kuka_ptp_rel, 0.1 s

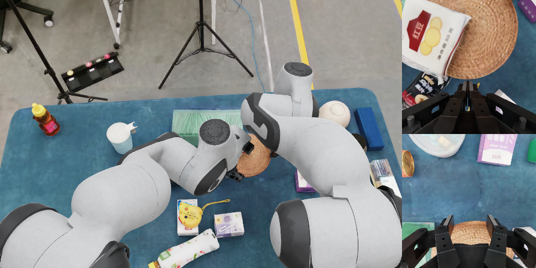R joints 1 21 -3 -112 6 125 36, 578 -251 147, -14 7 -99, -99 -8 13, 50. L joints -19 18 -17 -123 5 150 -40, 493 -108 144, 11 -13 -99, -69 -72 2, 1. Camera 54 -42 1178, 49 1 -87, -2 -100 -2

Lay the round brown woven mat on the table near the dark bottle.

R: PTP_REL {A1 1.27, A2 -0.35, A3 0.95, A4 -0.67, A5 0.44, A6 0.51, A7 2.25}
R: GRIP(49.9)
L: PTP_REL {A1 2.00, A2 -2.18, A3 -0.18, A4 -2.92, A5 -2.75, A6 0.58, A7 4.66}
L: GRIP(0.0)
